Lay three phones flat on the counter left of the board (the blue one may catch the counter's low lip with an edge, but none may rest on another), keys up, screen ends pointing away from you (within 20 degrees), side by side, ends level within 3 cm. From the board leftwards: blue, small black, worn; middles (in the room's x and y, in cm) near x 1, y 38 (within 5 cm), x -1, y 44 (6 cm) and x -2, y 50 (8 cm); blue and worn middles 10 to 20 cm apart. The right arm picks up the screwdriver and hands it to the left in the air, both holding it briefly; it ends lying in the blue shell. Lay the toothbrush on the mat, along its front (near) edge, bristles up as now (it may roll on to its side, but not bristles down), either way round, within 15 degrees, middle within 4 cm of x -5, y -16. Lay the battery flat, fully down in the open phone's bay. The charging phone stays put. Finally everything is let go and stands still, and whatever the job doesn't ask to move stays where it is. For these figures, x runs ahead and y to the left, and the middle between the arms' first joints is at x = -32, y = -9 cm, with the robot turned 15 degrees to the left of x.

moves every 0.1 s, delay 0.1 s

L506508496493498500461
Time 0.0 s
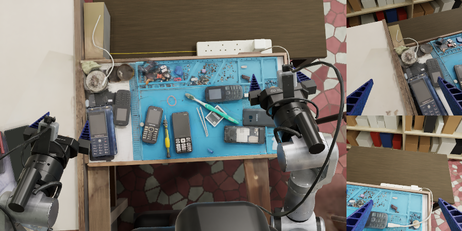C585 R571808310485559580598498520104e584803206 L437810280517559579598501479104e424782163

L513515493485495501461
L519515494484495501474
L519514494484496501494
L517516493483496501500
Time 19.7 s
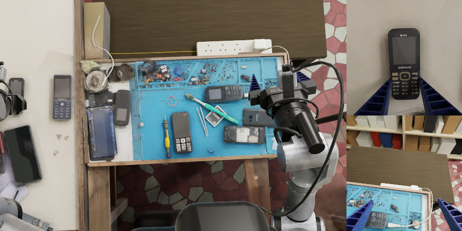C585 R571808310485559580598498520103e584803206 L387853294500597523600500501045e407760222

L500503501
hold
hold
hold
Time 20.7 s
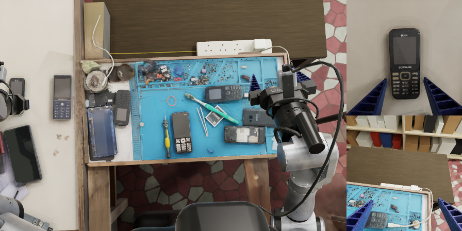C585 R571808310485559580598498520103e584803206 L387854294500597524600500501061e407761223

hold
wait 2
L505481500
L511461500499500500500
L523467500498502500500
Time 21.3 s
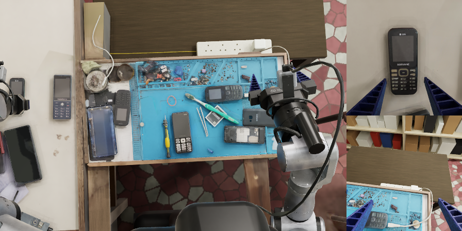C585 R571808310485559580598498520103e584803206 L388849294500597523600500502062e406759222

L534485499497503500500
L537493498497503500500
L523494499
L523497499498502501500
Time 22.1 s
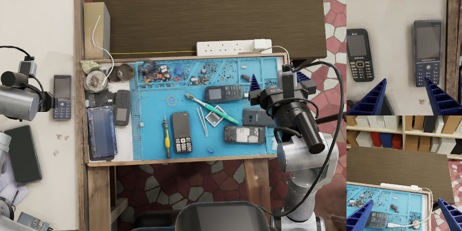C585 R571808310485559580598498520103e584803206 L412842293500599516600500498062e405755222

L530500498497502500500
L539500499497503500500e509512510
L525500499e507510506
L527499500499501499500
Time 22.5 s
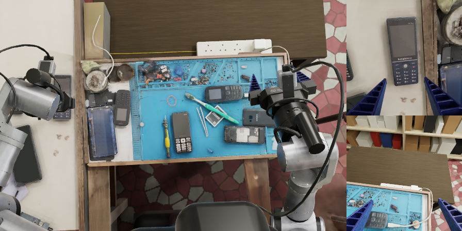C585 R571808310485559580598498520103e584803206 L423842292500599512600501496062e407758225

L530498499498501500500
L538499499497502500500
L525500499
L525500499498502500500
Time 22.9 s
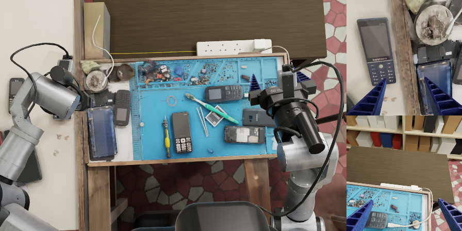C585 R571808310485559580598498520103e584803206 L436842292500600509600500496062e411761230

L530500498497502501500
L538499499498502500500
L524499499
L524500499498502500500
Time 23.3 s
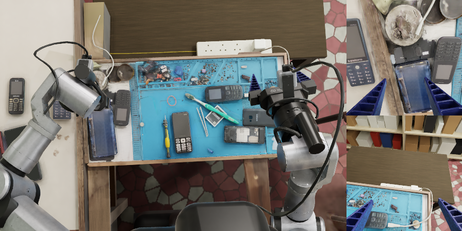C585 R571808310485559580598498520103e584803206 L448842291500600506600500494062e416764235

L529501498497502501500
L531501499497502500500
L523500499
L517504500
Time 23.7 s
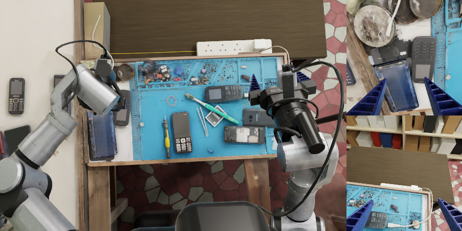C585 R571808310485559580598498520103e584803206 L459842290500600503600500492062e422766239

L513508499499500501500
L509509499
L506506500499500500500
L505505500e504497505
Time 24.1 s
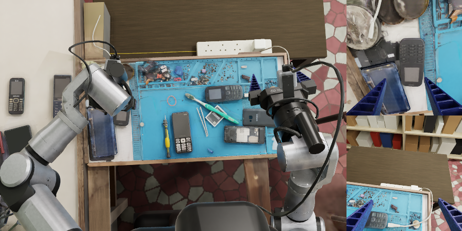C585 R571808310485559580598498520103e584803206 L464844290500600502600500492062e426768241

L505504500499501500500e503496505
L503503500
L503503500
L504504500
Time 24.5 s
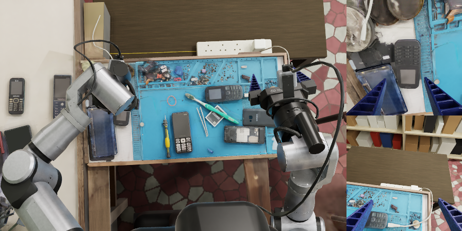C585 R571808310485559580598498520103e584803206 L466846290500600501600500491062e427767243

L503504500
L502503500
hold
hold
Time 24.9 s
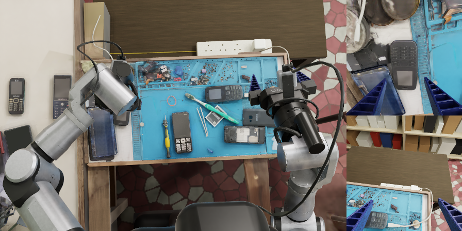C585 R571808310485559580598498520103e584803206 L468847290500600500600500491062e428768243

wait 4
L500506500
L500510500
L500511499
L499509499
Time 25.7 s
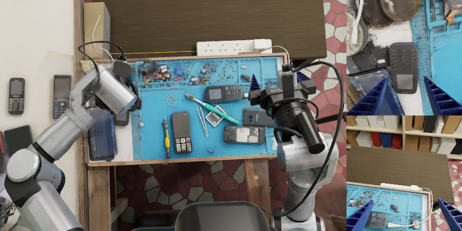C585 R571808310485559580598498520103e584803206 L468849290500600501600500491062e429769243

L499507499
L499506499
L500505499
L500506499
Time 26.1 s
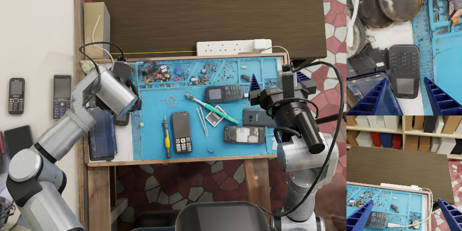C585 R571808310485559580598498520103e584803206 L468852290500600501600500491062e429770243

L500506500
L499504499
L499502499
hold
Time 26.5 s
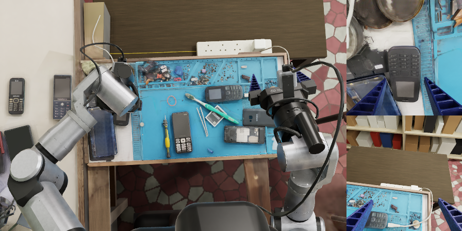C585 R571808310485559580598498520103e584803206 L468854290500600501600500491062e430771242

hold
hold
L500500500499500500460
L500500500499500500460
L500500500500500500460
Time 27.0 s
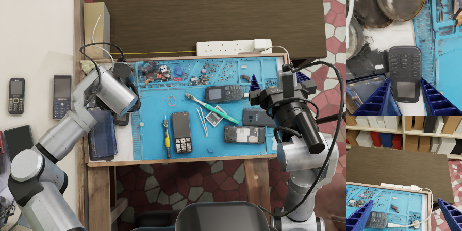C585 R571808310485559580598498520103e584803206 L467854290500600500600500491046e430771242

L500500500500500500460
L501499500500500500460
L500499500500500500460
L500488500
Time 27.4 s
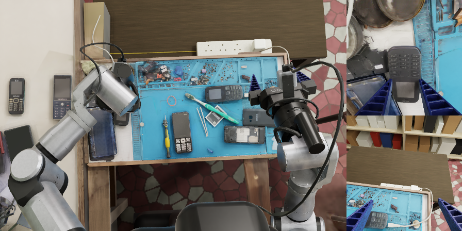C585 R571808310485559580598498520103e584803206 L467854290500600500600500491043e430770243

L500476500
L501469503
L502469502
L502481502
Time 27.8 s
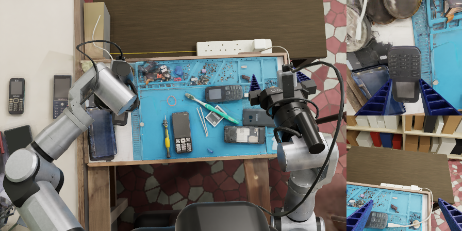C585 R571808310485559580598498520103e584803206 L467845290500600500600500491043e428768243

L501493502
hold
hold
R493506494494501499460 L500500499500477500490
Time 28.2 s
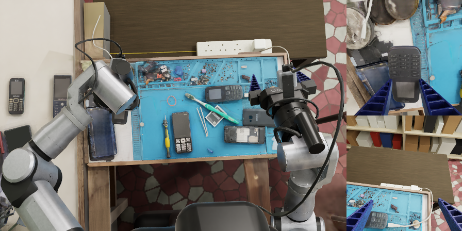C585 R571808310485559580598498520103e584803207 L467842290500600500600500491043e427766244

R485513488487501498460 L500500499500454500490
R478513487485500499460e508494527 L501500500500447500490
R480514487485501499460e512492528 L501500500500446500490
R483514487486501497463 L501500500500447499490
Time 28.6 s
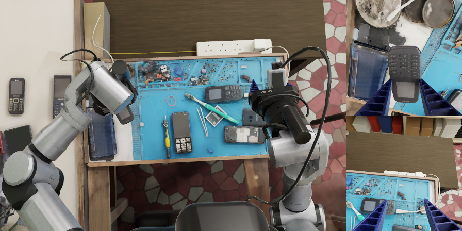C585 R566813305488572568598500517051e586801215 L467842290499600500584501554043e427769242

R481514487485501497478 L501500500500448499490
R480515487485501498492e565460547 L501500500500447500490e497504494
R488516487485500495500 L501500499500447500490e497503494
R486515486485500495500 L500500500501447500490
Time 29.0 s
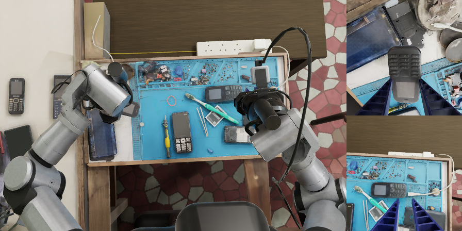C585 R558819299491586551599502515022e599792229 L468842290500600499519501598043e427772239

R482514486485501497500e509466538 L500500500501447500490
R484513488485501496500 L502500499500447499490
R483512488485501497500 L502500499500447499490
R481511487485501498500 L501500500500447500490e502505497
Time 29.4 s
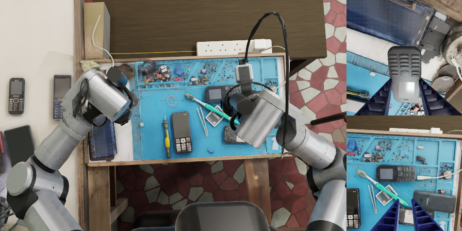C585 R550825293495595530599501513022e602779244 L467842290500600500442500581043e428776236

R480511486485501497500e483481524 L501500500500447500490e502503499
R482509488487501497500e483483520 L486499503500468500490
R485507491489501498500 L472500504500489500490
R487506492490502499500 L463500505500493500490
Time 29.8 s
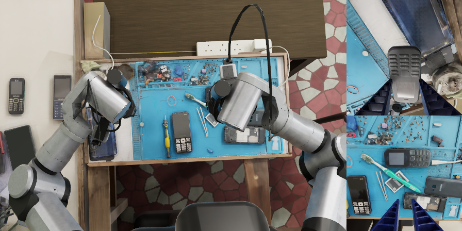C585 R543829287498599510599501511022e595773252 L464842291500600499407500536043e427777235

R484506490493501499500 L465501504499493500490e480485494
R480506488496500499500e489490510 L463501505499493500490e481483496
R478507486497500499500e490488510 L462500506500493500490
R489504493 L476500504500496500490
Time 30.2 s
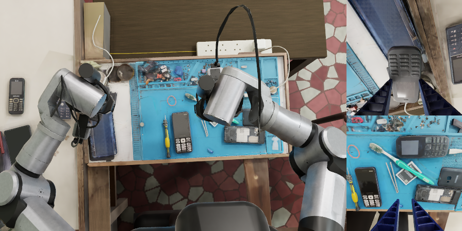C585 R535832282499600501600501510022e589772255 L449842293500600499404501527043e420772233

R485504491 L475501504499495500490
R478504488 L470500505499494500490
R474505485e487491508 L462499506500493500490
R484503491e495485510 L476500504500496500490e492490498
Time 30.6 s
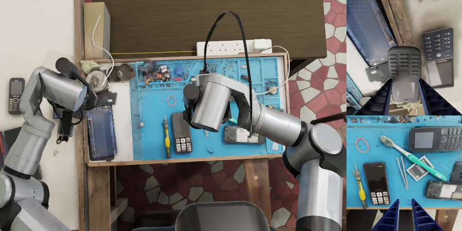C585 R527834278499600500600501509022e585771257 L438842295500600498402501521043e417770231

R487503493 L474501503500495500490e493490499
R481504490 L469500505500494500490
R474505485 L461500505499492500490
R484503491e490488507 L476500504499495500490
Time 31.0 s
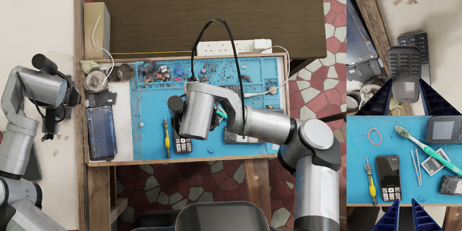C585 R520835273500600500600500509022e580768259 L426842296501600497401501514043e415766231

R484504491e490485508 L476500504500495500490
R482505492 L470500506500495500490
R475507485 L462500505500493500490
R484505491 L475500505500494499490
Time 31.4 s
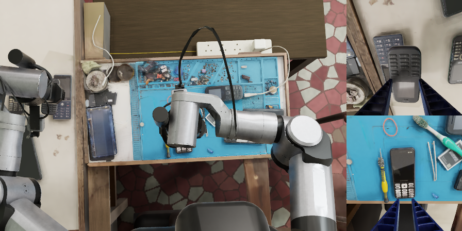C585 R512837268500600500600500510022e574765261 L414843298501600497400501507043e415764232

R486508493e488491503 L482507503500495500490
R484511493e486490503 L486513504500496500490
R485511492 L485514501499497500490
R488510493 L487511501499497500490
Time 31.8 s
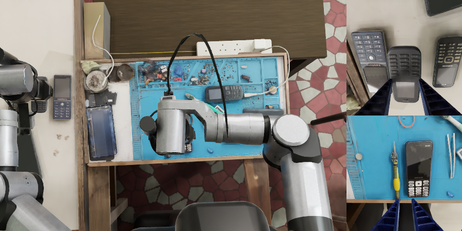C585 R505841265500600500600500510022e568764261 L407846299502600497400502501043e416764235

R493506497 L492506501
R497507499 L497507500
R499509500e498496502 L499509500
R499509498e498496502 L499509500
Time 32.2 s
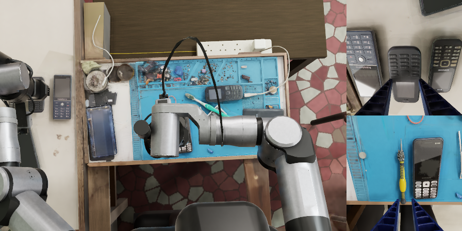C585 R502844263500600500600500510022e565765260 L404849299502600496400502499043e419764237

R500506501 L499507500
R500506501 L499506500
R499506500 L499506500
R500506499 L499505500
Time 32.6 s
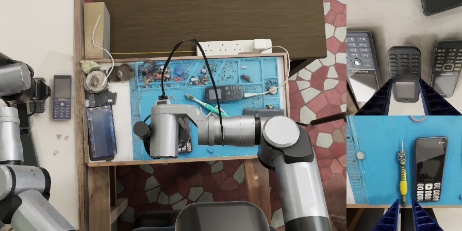C585 R502846263500600501600500510022e564764260 L404852299502600496400502499043e420765238

R500506499 L500505500
R499505499 L500504500
R499503499 L500503500
Re500496502
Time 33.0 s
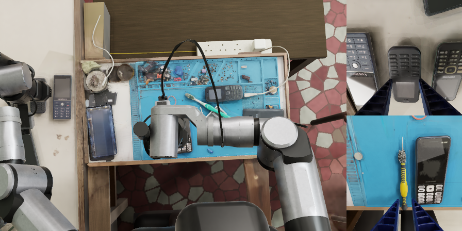C585 R502848263500600501600500510022e563765260 L404853299502600496400502498043e421765239

Re500496502
R501500502
hold
hold
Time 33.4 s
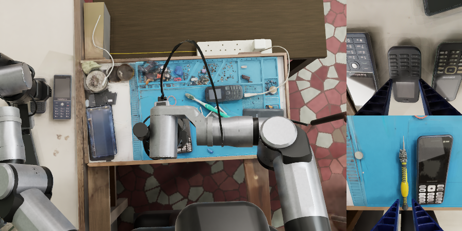C585 R502848263500600501600500510022e563764260 L404853299502600496400502498043e421765239

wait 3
L500500500500500500514
L500500500500500500514
L500500500500500500512
hold
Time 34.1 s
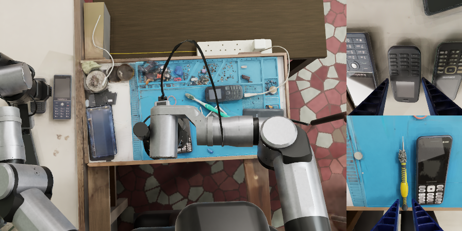C585 R502848263500600501600500510022e563764260 L404853299501600496400501499055e421765239

hold
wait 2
R500506500 L500490500
R500511500 L500482500
R500512499 L500481501
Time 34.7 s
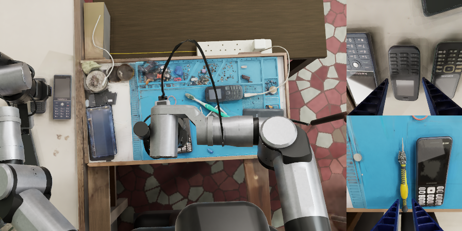C585 R502850264500600501600500509022e563764260 L404851299501600496400501498056e420765238

R499510497 L501486500
R499508498 L501488500
R498507498 L501490500
R498505498 L501492500
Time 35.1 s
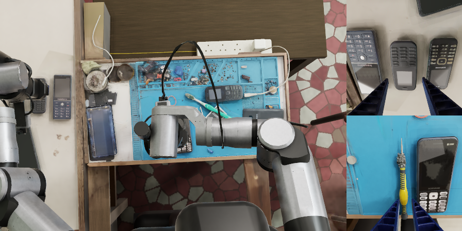C585 R502853264500600501600500509022e563766259 L404846299501600496400501499056e418763237

R499505498 L501494500
R499504498 L501494500
R499504498 L501494500
R499504498e498497501 L500494500
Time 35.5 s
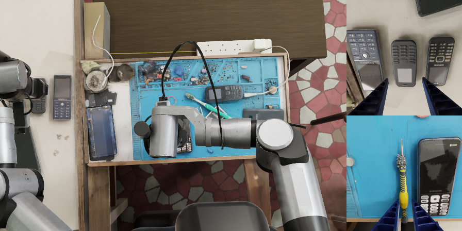C585 R502855264500600501600500509022e562767259 L404843299501600496400501499056e417762236

R499504498e499496502 L500494500
L501496500
L501498500
hold
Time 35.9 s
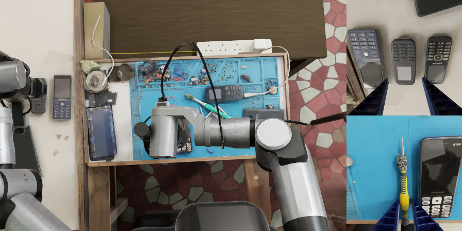C585 R502856263500600501600500510022e562766259 L404842299501600496400501499056e416761236

hold
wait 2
R499500499499500500478
R500500499499500500478
R500500500500500501487
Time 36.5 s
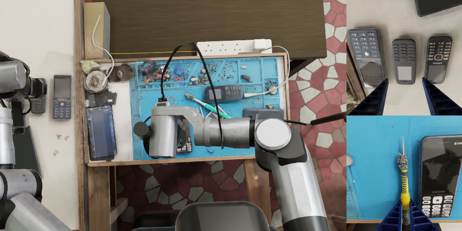C585 R502856263500600500600500510013e562766259 L404841299501600496400501499056e416761236

R500500500500500501487
R501500500500500500487
R500483500
R500465500
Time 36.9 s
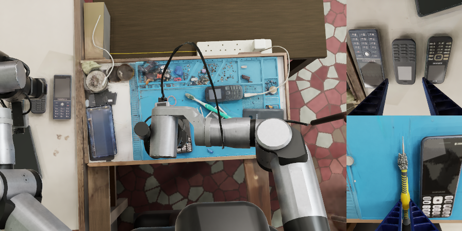C585 R502855263500600500600500509013e562765259 L404841299501600496400501499056e416761236

R498473502
R499491501
hold
hold
